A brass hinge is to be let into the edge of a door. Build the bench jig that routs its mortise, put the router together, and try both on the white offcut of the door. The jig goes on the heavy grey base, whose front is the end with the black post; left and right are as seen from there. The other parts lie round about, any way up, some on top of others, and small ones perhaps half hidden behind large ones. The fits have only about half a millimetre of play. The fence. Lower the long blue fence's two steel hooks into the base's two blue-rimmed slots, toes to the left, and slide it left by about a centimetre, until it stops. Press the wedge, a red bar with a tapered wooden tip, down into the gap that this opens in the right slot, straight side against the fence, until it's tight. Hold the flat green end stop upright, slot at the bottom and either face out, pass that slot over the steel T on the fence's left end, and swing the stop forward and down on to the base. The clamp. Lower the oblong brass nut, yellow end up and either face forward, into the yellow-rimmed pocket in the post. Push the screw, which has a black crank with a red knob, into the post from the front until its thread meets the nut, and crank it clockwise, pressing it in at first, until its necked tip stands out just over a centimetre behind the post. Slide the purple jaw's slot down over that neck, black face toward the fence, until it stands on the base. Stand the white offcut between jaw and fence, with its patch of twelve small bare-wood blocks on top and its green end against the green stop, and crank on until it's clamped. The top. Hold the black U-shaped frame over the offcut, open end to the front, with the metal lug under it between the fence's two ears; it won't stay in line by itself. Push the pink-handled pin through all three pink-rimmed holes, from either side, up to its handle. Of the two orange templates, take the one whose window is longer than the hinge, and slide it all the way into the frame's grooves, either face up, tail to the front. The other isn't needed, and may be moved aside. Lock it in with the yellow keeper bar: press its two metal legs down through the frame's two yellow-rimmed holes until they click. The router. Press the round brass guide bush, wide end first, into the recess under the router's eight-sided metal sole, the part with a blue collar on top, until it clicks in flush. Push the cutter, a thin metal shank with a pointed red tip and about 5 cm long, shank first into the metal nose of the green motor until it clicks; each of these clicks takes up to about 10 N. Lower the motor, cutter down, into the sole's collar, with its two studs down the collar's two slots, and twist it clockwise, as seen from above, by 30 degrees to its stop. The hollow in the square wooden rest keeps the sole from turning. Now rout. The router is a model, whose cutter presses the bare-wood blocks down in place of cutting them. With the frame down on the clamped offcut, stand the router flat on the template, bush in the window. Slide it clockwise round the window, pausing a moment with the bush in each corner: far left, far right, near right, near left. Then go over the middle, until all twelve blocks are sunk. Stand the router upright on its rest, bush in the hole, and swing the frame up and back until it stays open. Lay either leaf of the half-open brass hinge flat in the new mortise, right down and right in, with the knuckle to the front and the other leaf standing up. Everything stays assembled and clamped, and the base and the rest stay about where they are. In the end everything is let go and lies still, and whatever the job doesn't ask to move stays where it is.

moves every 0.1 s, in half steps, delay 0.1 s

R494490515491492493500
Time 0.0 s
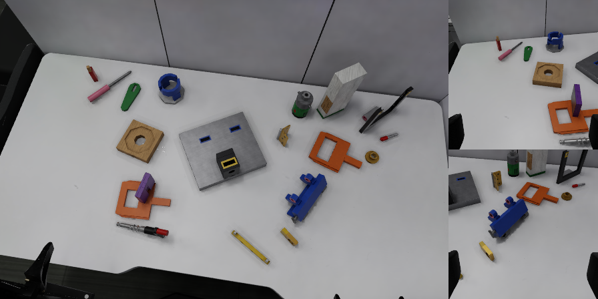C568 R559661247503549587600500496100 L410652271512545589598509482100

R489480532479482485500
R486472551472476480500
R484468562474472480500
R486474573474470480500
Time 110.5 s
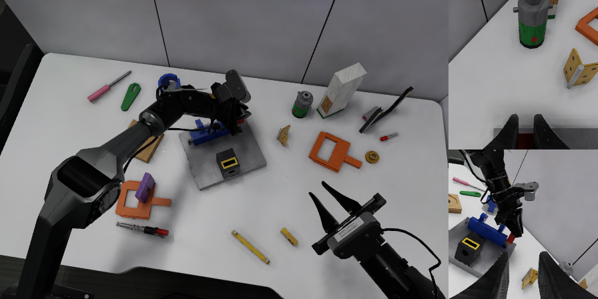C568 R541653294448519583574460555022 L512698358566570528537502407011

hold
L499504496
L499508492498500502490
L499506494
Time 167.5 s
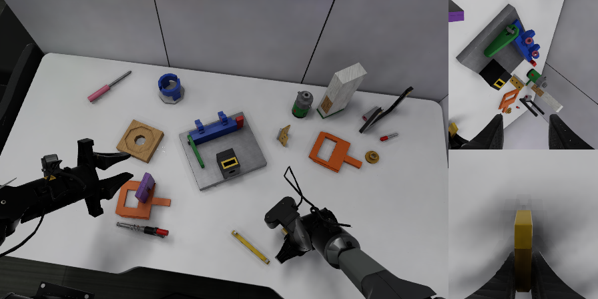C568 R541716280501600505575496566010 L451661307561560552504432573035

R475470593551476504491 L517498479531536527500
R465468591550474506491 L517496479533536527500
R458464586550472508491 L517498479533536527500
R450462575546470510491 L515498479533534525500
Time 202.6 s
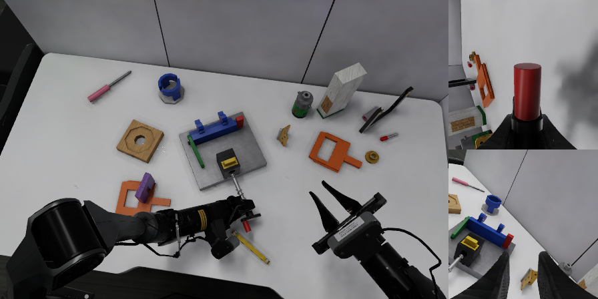C568 R541653294448519584574460555021 L514708298581549531454587482018

L502496502
hold
hold
hold
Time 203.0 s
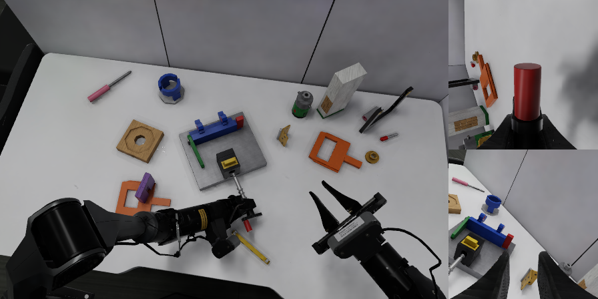C568 R541653294448519584574460555021 L514707299582549531455587483018

L495498509
L493496517500498502490
L492496515
L492498515
L492500515
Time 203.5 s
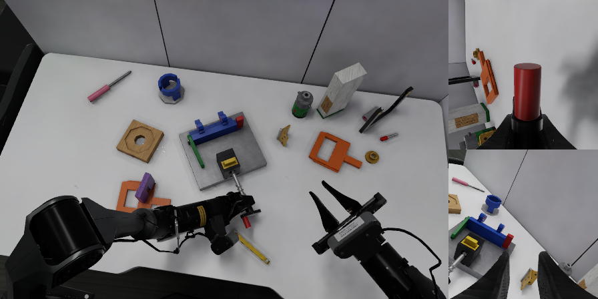C568 R541653294448519584574460555021 L513707301582548532455588483018

L492502515
L490502516
L490504516
L490506516
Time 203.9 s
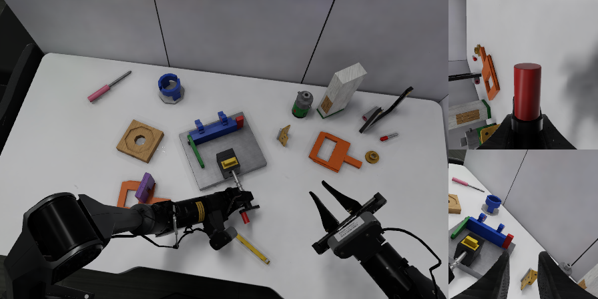C568 R541653294448519584574460555021 L513706303582548532455588483018

L492506512
L495506505
L496506501
L498506500
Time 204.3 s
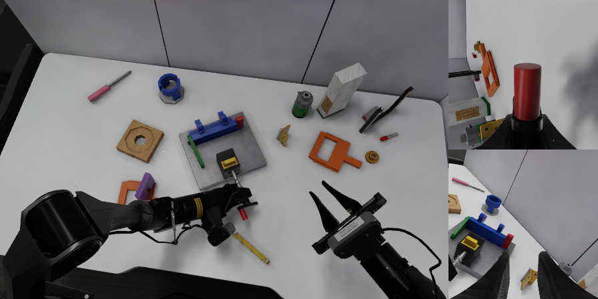C568 R541653294448519584574460555021 L512706305582548532455588483018

L498506500
L498506500
L498506500
L498506498
L498504498
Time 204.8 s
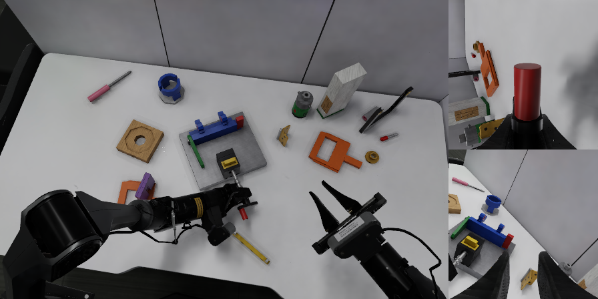C568 R541653294448519584574460555021 L512706305582548532455588483018

L498504498
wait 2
L498502500
L496502503
L497502505
L497502505
L497502505
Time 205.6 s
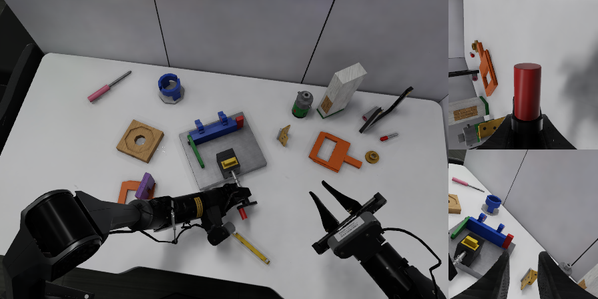C568 R541653294448519584574460555021 L511706306581549532454587483018

L497502509
L496502513
L496502513
L496502515
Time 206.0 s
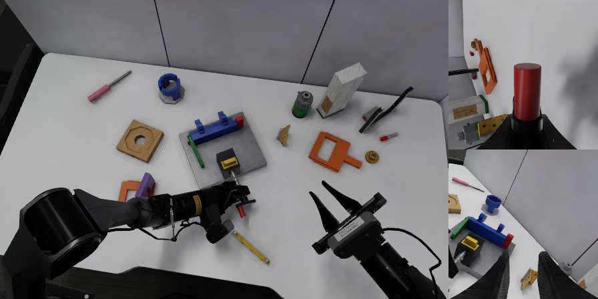C568 R541653294448519584574460555021 L511706307581549532454587483018

L496500515
L496500513
L496500513
L496502513
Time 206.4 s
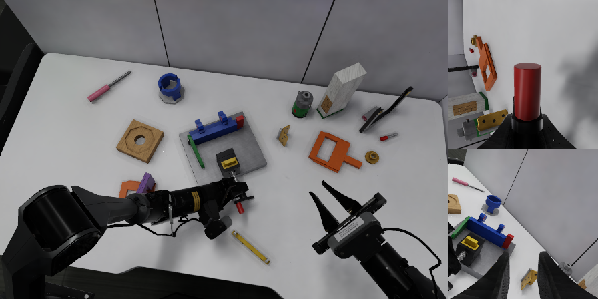C568 R541653294448519584574460555021 L510706309581549531454587483018

L496502513
L495500517
L495500517
L496500515
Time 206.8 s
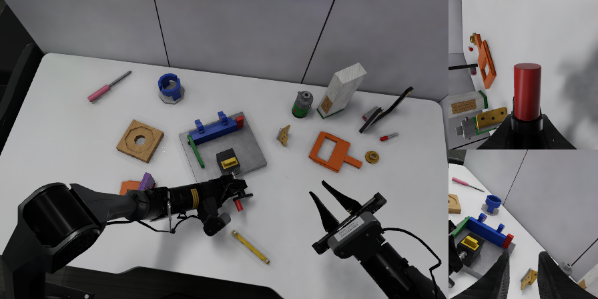C568 R541653294448519584574460555021 L509707311581549531454587483018

L494500515
L494500515
L496500515
L498500511
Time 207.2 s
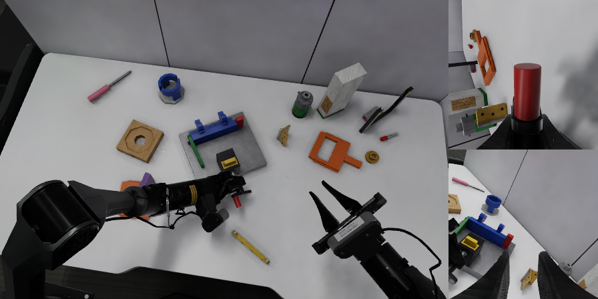C568 R541653294448519584574460555021 L508707313581549531454587483018

L499500506
L499500508
L499500508
L499500508
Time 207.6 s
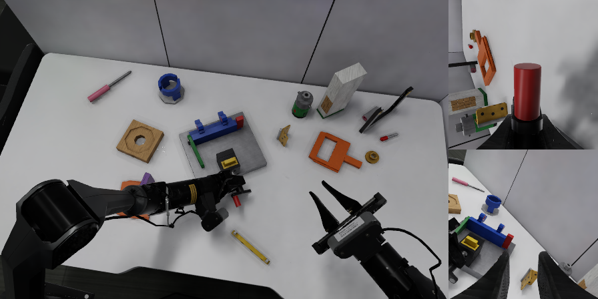C568 R541653294448519584574460555021 L508707313582549531454587483018

L500500500500500500490
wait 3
L500500498
L501498496
L501498496
L501498496
L500500498
L500500500
L500500500500500500514
L500500500500500500509
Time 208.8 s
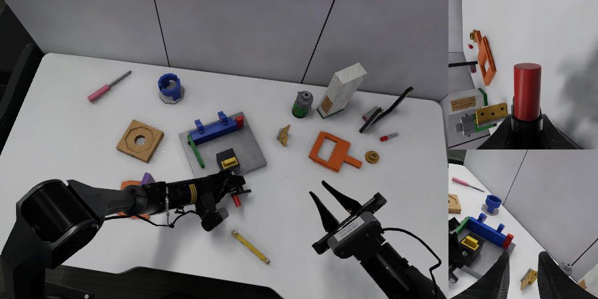C568 R541653294448519584574460555021 L508707313582549531454587483018

L500500500500502500506
hold
hold
L501502496
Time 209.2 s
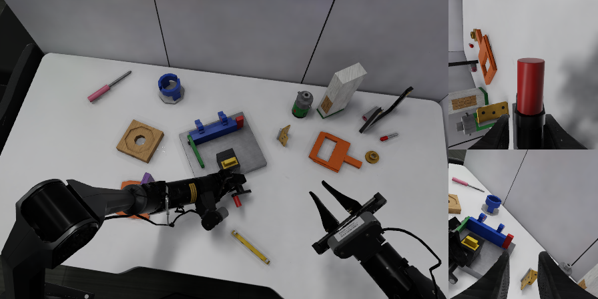C568 R541653294448519584574460555021 L508706314582549531454587483026

L501502496
hold
L487492492
L474484488
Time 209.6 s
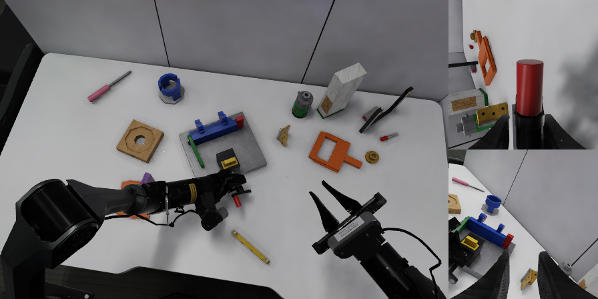C568 R541653294448519584574460555021 L508706313582549530454587483026

L463476484
L461470482
L459458472501498506504
L458450465498496512500
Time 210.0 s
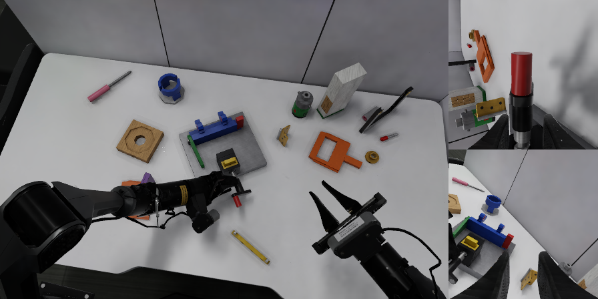C568 R541653294448519584574460555021 L502704311581551530452586483027

L469456461494490525500
L484466456492488534500
L498486454491488542500
L507494458493486544500
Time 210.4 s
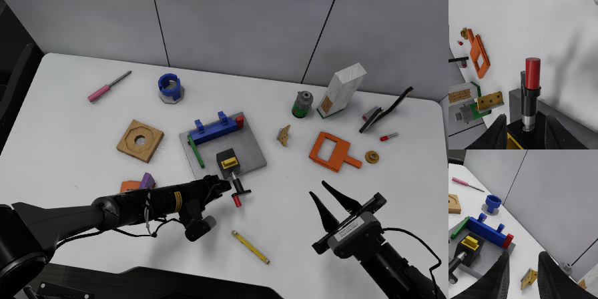C568 R541653294448519584574460555021 L498697305571562532442578478029

L514500465497488541500
L515504471498490537500
L512504478501490528500
L506506485501492520500
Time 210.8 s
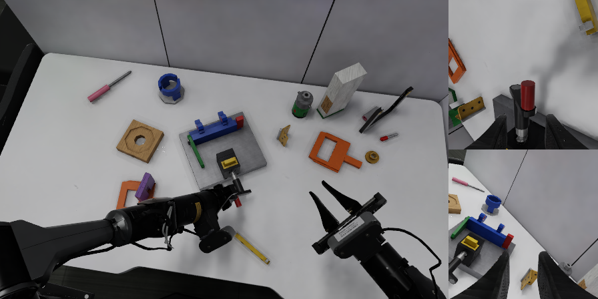C568 R541653294448519584574460555021 L501696300554576535428564473029

L502506488503494518500
L502502488503494518500
L506500485503492518500
L507498483505492517500
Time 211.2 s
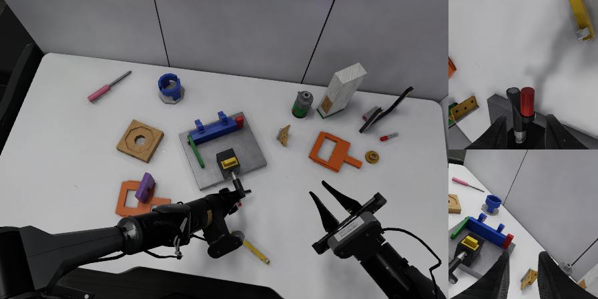C568 R541653294448519584574460555021 L502696298545580538423557472029

L505498483505492517500
L502500488504494513500
L499502494501498508500
L497504496
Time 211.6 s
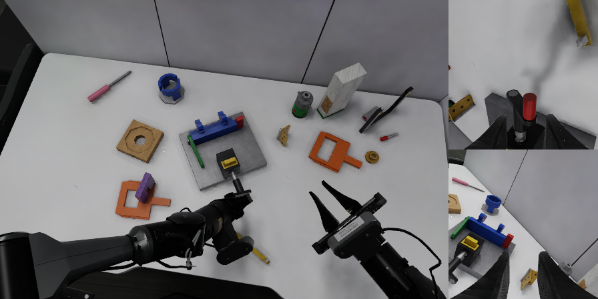C568 R541653294448519584574460555021 L504695296538583542420552469029

L497504496
L498504498
L498504498
L500504498
hold
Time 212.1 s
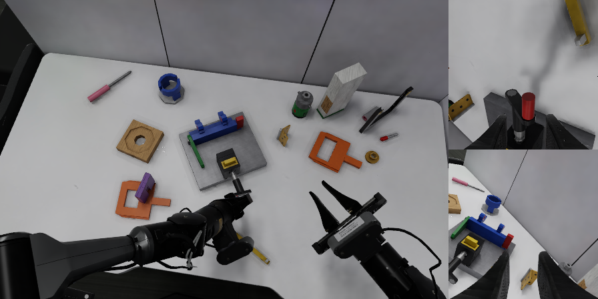C568 R541653294448519584574460555021 L503696296537583542420551470029

hold
hold
hold
L505514505
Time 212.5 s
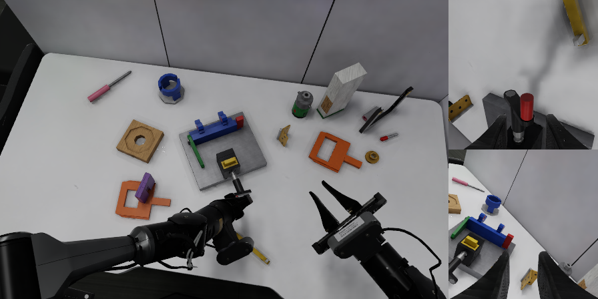C568 R541653294448519584574460555021 L503696296537583542419551470029

L510526512
L510524512
L513520514
L515516516
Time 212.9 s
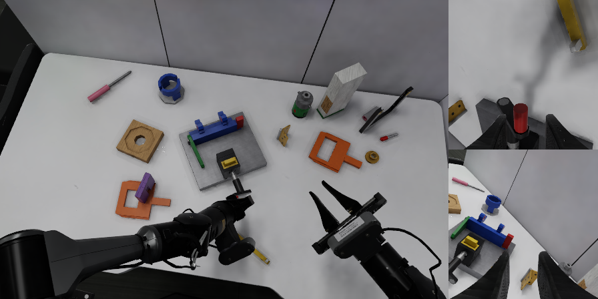C568 R541653294448519584574460555021 L504700297535584541418549470029

L515514516
L513514514
L510508511
L510508511
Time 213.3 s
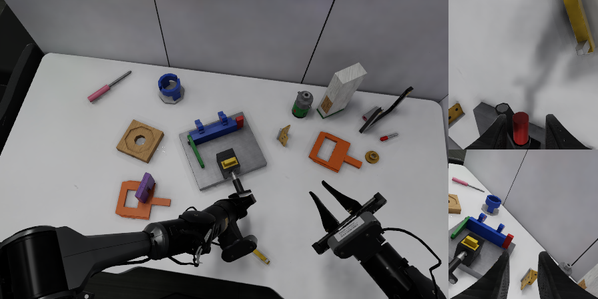C568 R541653294448519584574460555021 L505703298535584541418549470029

L512508512
L512508510
L510504509
L508502509
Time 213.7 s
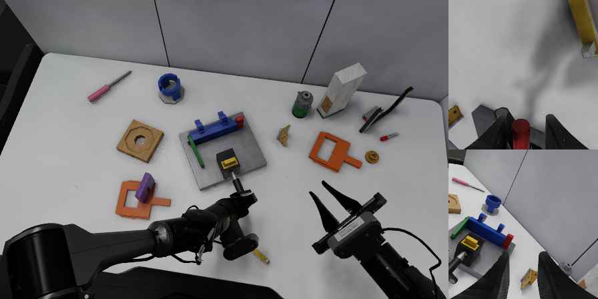C568 R541653294448519584574460555021 L506705299535584542418549470029

L507500507
L505498507
L505498505
L505496505
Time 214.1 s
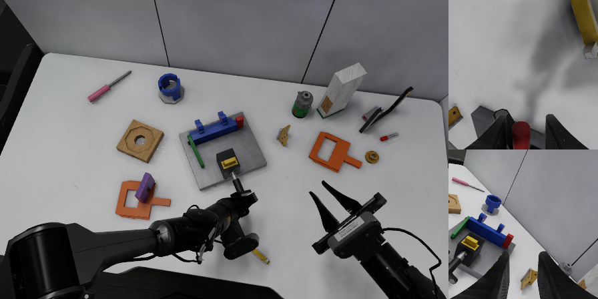C568 R541653294448519584574460555021 L507706300535584542418549470029

L505496503
L505498503
L505498503
hold
hold
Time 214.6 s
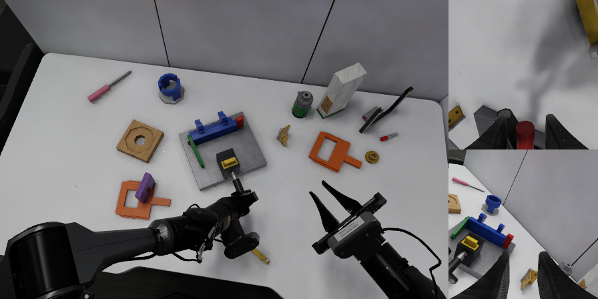C568 R541653294448519584574460555021 L507705300536583542419550470029

L500500500500498500471
L500500500500498500471
L498500500500498500485
L498500500500498500489
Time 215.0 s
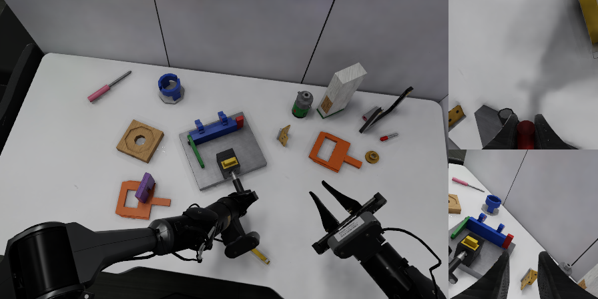C568 R541653294448519584574460555021 L507705300537583542420551469012

L498500500500500500489
L498500500500500502489
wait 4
L500494502
L505488503
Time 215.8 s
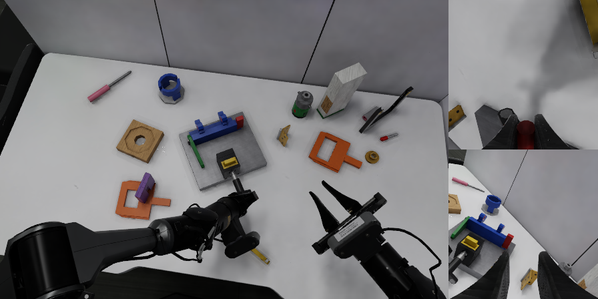C568 R541653294448519584574460555021 L507705300537583542420551469012

L507486505
L507486505
L509488505
L509490507
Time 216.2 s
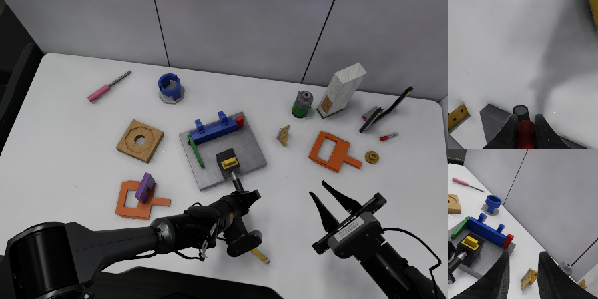C568 R541653294448519584574460555021 L509703301537583542419551470012

L511490506
L512492508
L512492508
L513494508
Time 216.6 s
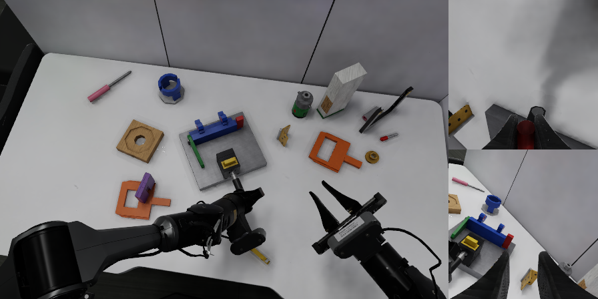C568 R541653294448519584574460555021 L511703302537583542419551470012

L513496508
L513498508
L513500508
L515504508
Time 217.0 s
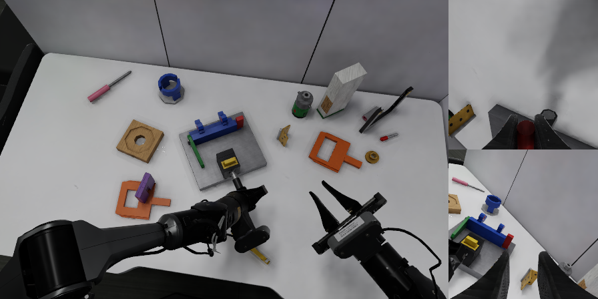C568 R541653294448519584574460555021 L512702303536584542420550468012

L517506507
L515508508
L513508506
L511510506
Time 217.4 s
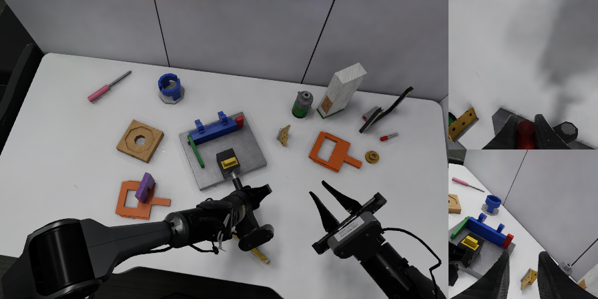C568 R541653294448519584574460555021 L514704304536584542419550469012

L511512504
L509514505
L507514505
L505510503
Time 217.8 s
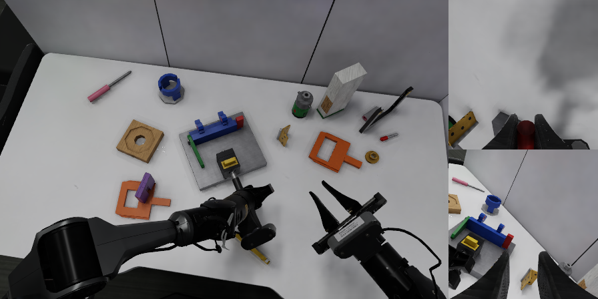C568 R541653294448519584574460555021 L516705304535584542419550470012

L504506501
L502506502
L502504500
hold
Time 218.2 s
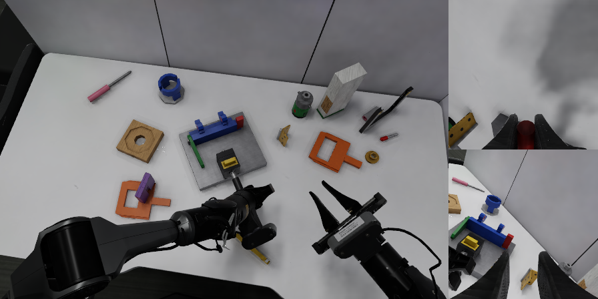C568 R541653294448519584574460555021 L516706305535584542419550469012

hold
hold
hold
hold
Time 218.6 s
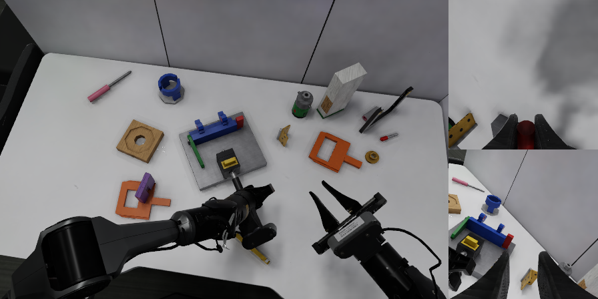C568 R541653294448519584574460555021 L516706305536584542419550469012

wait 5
L500502502
L498506502
L498510502
L496514503
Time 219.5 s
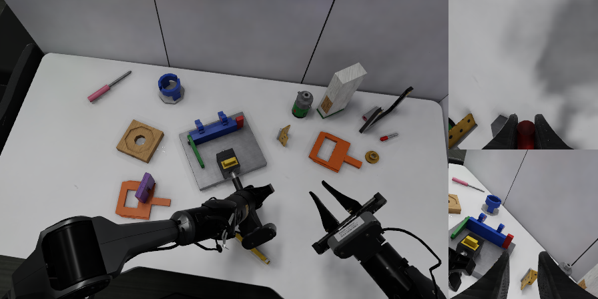C568 R541653294448519584574460555021 L516707305536583542419550470012

L496518503
L494520503
L492518501
L490518502
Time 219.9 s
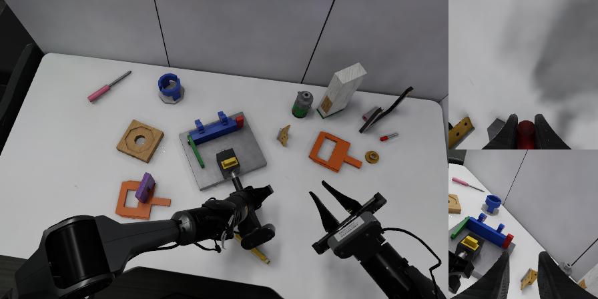C568 R541653294448519584574460555021 L516709305537583542419551470012

L488516500
L486516500
L484514501
L482512499
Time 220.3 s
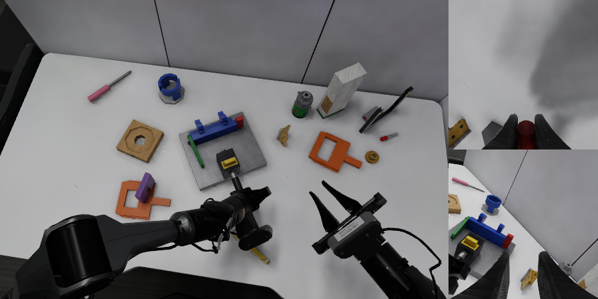C568 R541653294448519584574460555021 L515711305537583542419551471012

L480512499500496502490
L479508497
L482502499
L482500499
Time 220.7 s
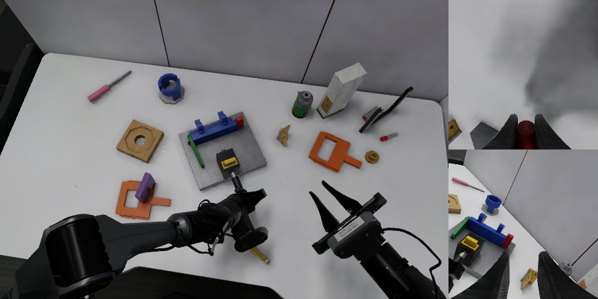C568 R541653294448519584574460555021 L512713304536583542419550470012

L483496497
L481494497
L486494498
L490494502
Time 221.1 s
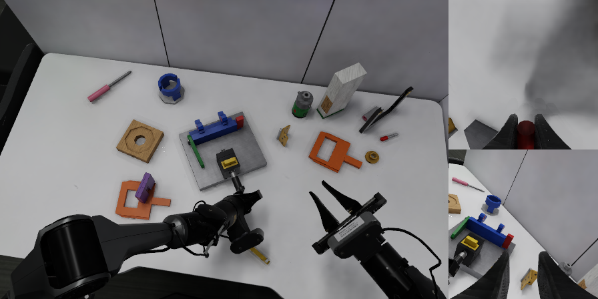C568 R541653294448519584574460555021 L510713303536583542419551470012

L494494503
L494494503
L496494503
L496494503
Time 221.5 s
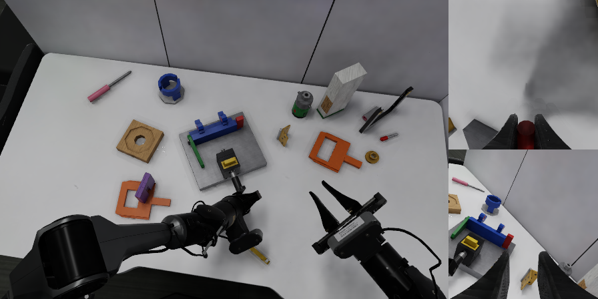C568 R541653294448519584574460555021 L510713303536583542419550470012

L496496503
L496496503
L498496502
hold
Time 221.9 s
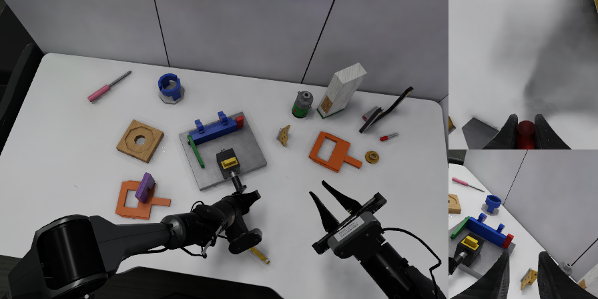C568 R541653294448519584574460555021 L509713303536583542419551469012

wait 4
L500500502
L500500500500500500515
L500500500500500500515
L500500500500500500511
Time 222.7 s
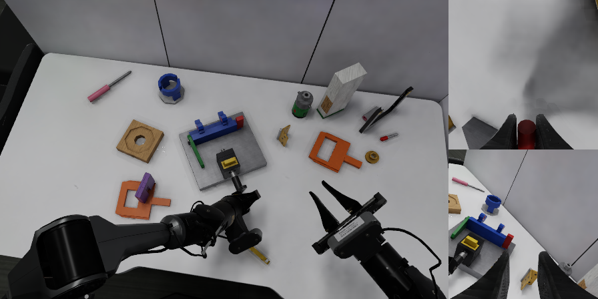C568 R541653294448519584574460555021 L509713303536583542420551469020

hold
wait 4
L494486491
L487472484
R509492527504506497540 L483466481
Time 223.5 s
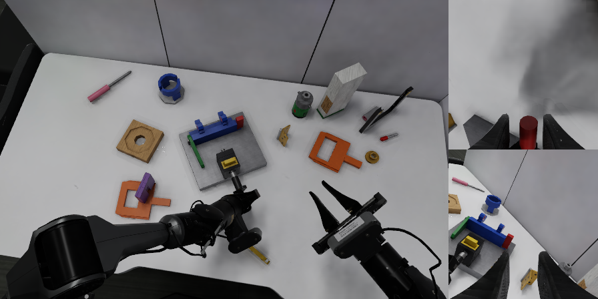C568 R541653294448519584574460555021 L509712303537583542420551469026

R517482554505512495540 L482470479
R527476577509516490540 L480476479496498501500
R522480561505514493537 L485484484
R519486564503514493524 L471480487493492497500
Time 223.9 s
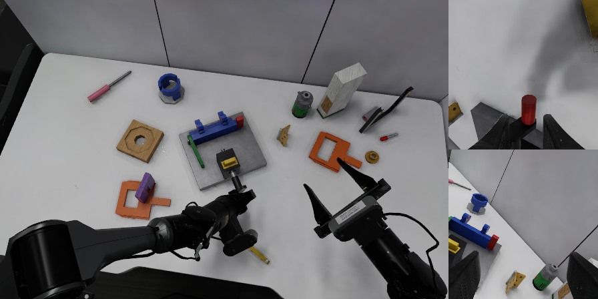C568 R544650302454518587575456549075 L506706301537583542420552468026

R514486571503516493509 L458474489489488494500
R516486584503518491500 L444468491486484490500
R513490563501514494500 L459478497488488492500
R505496564499514492500 L456478493488486490500
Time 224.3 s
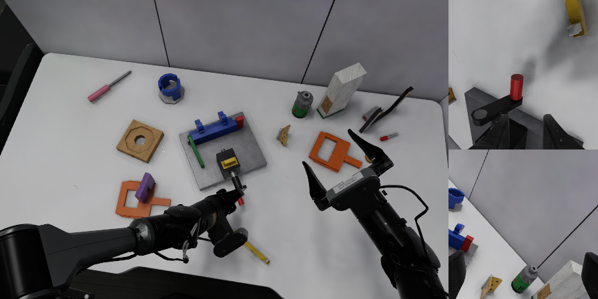C568 R546648314462519591577452542091 L499701300536584541424552461026

R496500572495514493500 L451474488487482486500
R492502585494516491500 L442466483485480482500
R496502561495512495500 L460474489489486486500
R485512555491510495500 L462476488489486484500
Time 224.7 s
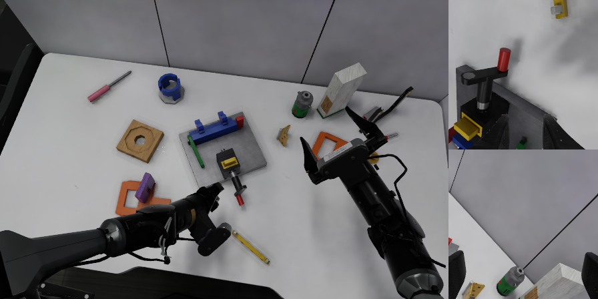C568 R546648325470522593578450537091 L489696299537584540432554450026

R472520560487510494500 L455476485489482482500
R461526569485510492500 L446472481486480480500
R472520549489508494500 L463480488489484484500
R464526539487504494500 L465482486491486483500
